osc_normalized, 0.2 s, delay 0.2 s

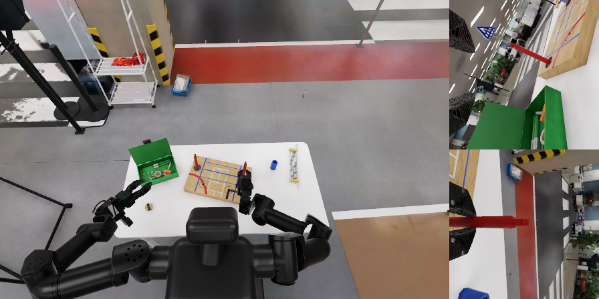R 512 -159 143, 93 -8 -37, -9 -100 0, 16. L 423 355 226, 80 -55 -25, 43 81 -41, 57. Camera -108 -42 1327, 55 -1 -84, -2 -100 -1

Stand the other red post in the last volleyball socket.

[-0.010, -0.008, -0.036, 0.000, 0.000, 0.000, 1.00, 0.000, 0.000, 0.000, 0.000, 0.000, 0.000, -0.22]
